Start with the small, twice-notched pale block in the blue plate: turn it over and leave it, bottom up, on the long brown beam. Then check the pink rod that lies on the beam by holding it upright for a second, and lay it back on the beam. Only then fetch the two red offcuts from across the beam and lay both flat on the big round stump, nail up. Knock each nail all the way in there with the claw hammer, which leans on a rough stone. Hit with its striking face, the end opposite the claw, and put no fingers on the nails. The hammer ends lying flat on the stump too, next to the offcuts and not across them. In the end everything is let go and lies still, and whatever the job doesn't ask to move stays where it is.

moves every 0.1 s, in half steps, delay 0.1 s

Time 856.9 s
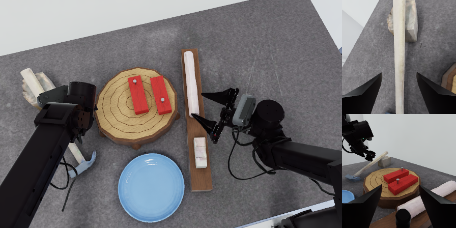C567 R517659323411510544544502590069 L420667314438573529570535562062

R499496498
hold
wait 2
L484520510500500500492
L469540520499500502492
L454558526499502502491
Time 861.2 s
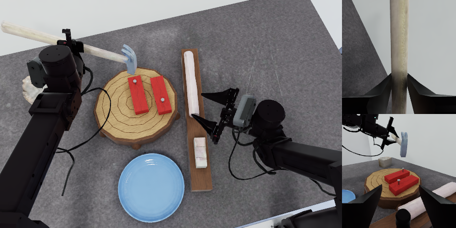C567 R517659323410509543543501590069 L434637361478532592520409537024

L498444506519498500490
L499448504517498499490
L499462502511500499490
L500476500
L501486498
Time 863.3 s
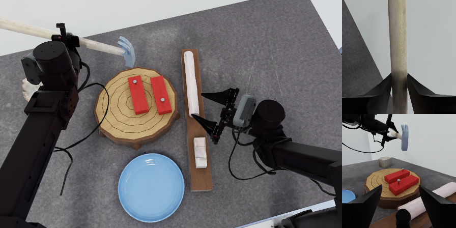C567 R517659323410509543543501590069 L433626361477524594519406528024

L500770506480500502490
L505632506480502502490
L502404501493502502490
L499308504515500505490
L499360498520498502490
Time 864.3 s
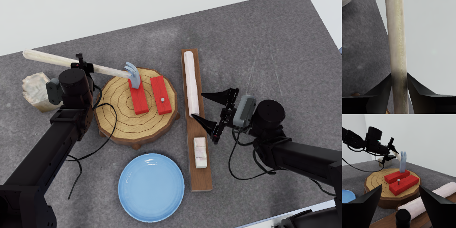C567 R517659323410509543543501590069 L433657361477538590518411542025

L498342493522500505490
L497474497
L501574502480500502490
L501568502482500503490
L501522502
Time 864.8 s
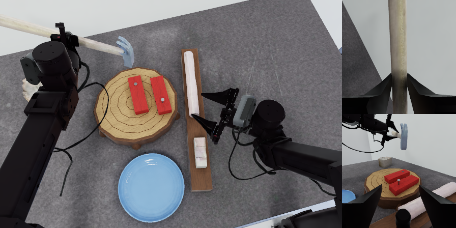C567 R517659323410509543543501590069 L433631361476528593519407532024

L501494502
L499492502
L499494502
hold
hold
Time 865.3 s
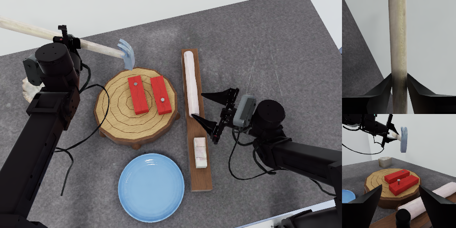C567 R517659323410509543543501590069 L433632362476528593520408533024

hold
hold
hold
L519500485
L540498472
L572492451502500501490
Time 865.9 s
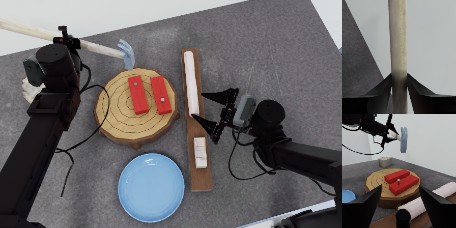C567 R517659323410509543543501590069 L433633360475528593521408533024

L595480437
L590476440506502500490
L571480446
L541490460504496501490
L521498471502494501490
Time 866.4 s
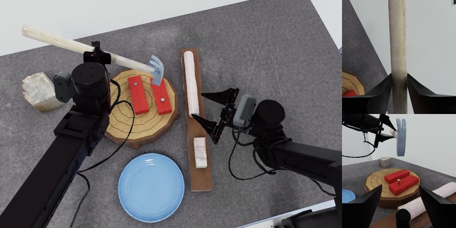C567 R517659323410509543543501590069 L454630348478525594524408530024

L507498485
L500498492
L497598497
L496700499
L496580499494498500490
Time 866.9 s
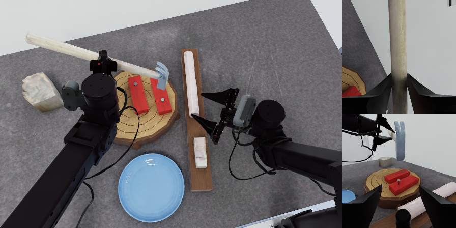C567 R517659323410509543543501590069 L456638345476521595523407527024

L499396496494500500490
L498326499508500500490
L495388496513498498490
L497614497491498501490
L504772501477502506490
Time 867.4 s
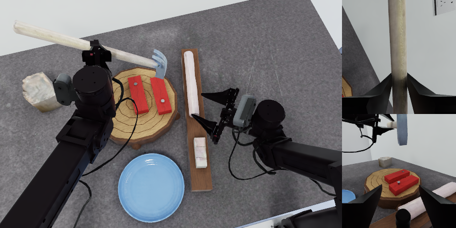C567 R517659323410509543543501590069 L455625346475516595521405522024

L504620499482502503490
L504386495
L498312499512500502490
L495388496513500498490
L497622497491500503490
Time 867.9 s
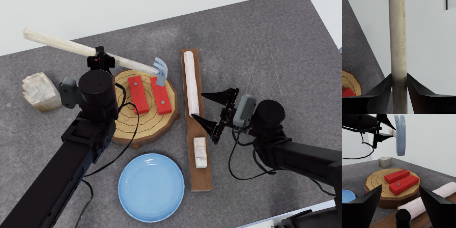C567 R517659323410509543543501590069 L456625346475517595521405523024

L504776501475502505490
L505614497482502503490
L502374494
L498304499513500500476
L495384496515498498476
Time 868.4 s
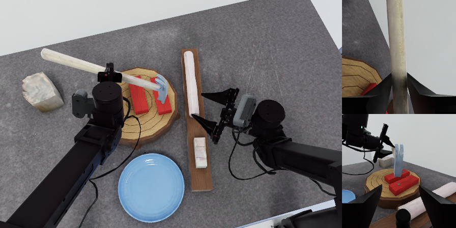C567 R517659323410509543543501590069 L456638346476526593523408531025

L497524495491498503477
L502580499475502507490
L503544497484502504490
hold
L501496498
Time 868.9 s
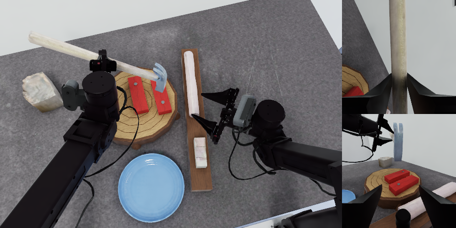C567 R517659323410509543543501590069 L456633346475525593523408531024

L498496499
hold
hold
hold
hold
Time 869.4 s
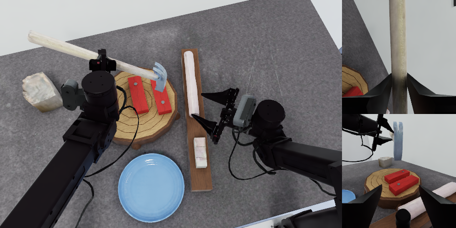C567 R517659323410509543543501590069 L456633346475525593523408531024

hold
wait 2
L502506501493506508490
L501512502488510517490
L503524505477516533490
L500534508468520544490
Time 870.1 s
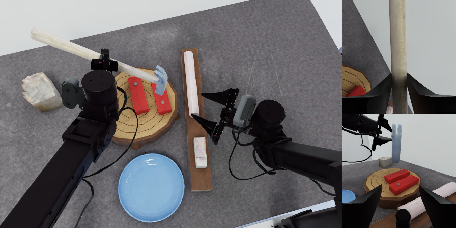C567 R517659323410509543543501590069 L457633346477528593530411534024

L497544510463522551490
L500556508458524554490
L500560506458524556490
L499556504458526554490
L496554505458524554490
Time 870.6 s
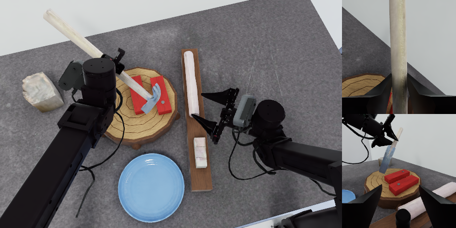C567 R517659323410509543543501590069 L457640348480544588566440545024

L494554505458524554490
L493554502458524554490
L494556500458522556490
L492554500460520555490
L488554498460518555490
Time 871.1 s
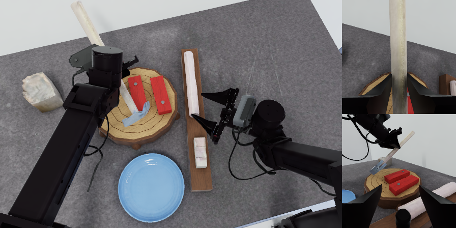C567 R517659323410509543543501590069 L457648350477560577590483540024

L489548495464516548490
L488544492468514542490
L485552493471512539490
L485564495474510538490
L485568493475508534490
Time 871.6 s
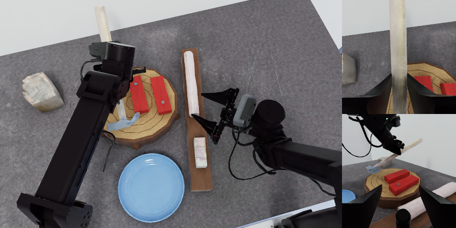C567 R517659323410509543543501590069 L457656351469567568595518526024

L488562492479506529490
L488556492486502519490
L485554495494498513490
L478558497497496510490
L471548499500494508490
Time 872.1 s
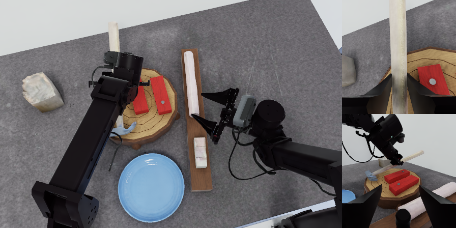C567 R517659323410509543543501590069 L457669350465570562593532516024

L468538503500494506490
L468536503501494504490
L477524499501494504490
L486512498499496504490
L490504497499496504514
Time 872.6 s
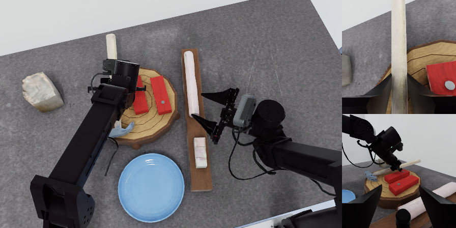C567 R517659323410509543543501590069 L454677351464569562593533518024

L491504495499496504512
L491506495499496504510
L494528486490498505500
L495542482484500504500
L496536486487500502500
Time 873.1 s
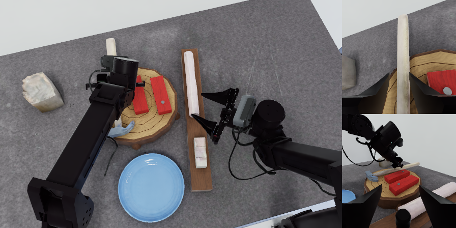C567 R517659323410509543543501590069 L453673352462566565592533521035

L507506477493500502500
L516478469
L517438457500500500505
L520408454502498499505
L516408442502498499519
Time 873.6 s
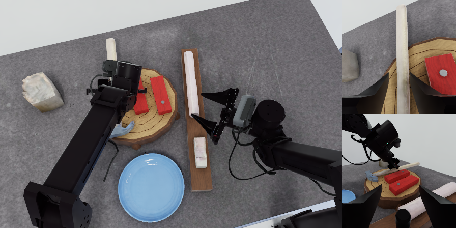C567 R517659323410509543543501590069 L455669345462569562592535518038

L510426434500498500517
L504452445498498499516
L502466461500498500508
L498484479500498500505
L499490491
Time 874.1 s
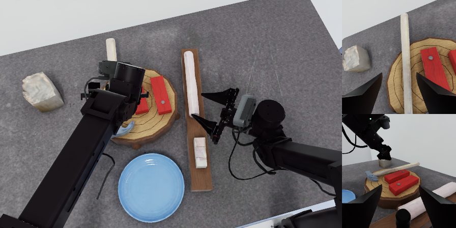C567 R517659323410509543543501590069 L458656334462569562592535518061

L499494498
L499494498
L501494498
L501494498
L498494499
L498494499
L500496500
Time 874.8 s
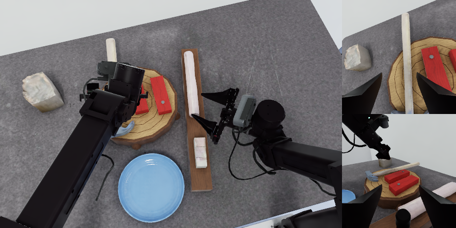C567 R517659323410509543543501590069 L457655333462569562592535519062

hold
hold
hold
hold
hold
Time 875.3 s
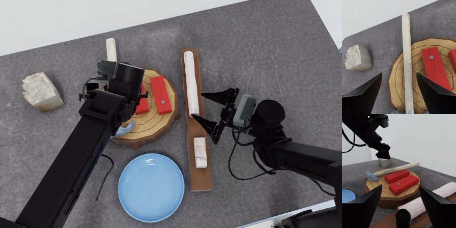C567 R517659323410509543543501590069 L457655333462569562592534519062

hold
hold
hold
hold
hold
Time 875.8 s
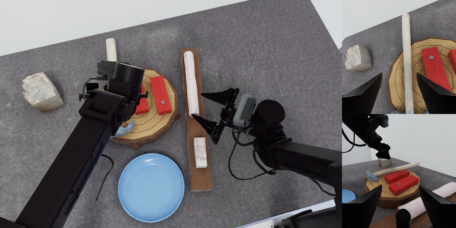C567 R517659323410509543543501590069 L457655333462569562592534519062

hold
hold
hold
hold
hold
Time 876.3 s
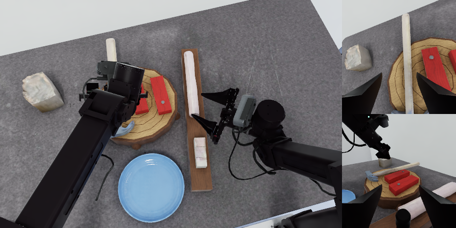C567 R517659323410509543543501590069 L457655333462569562592534519062

done
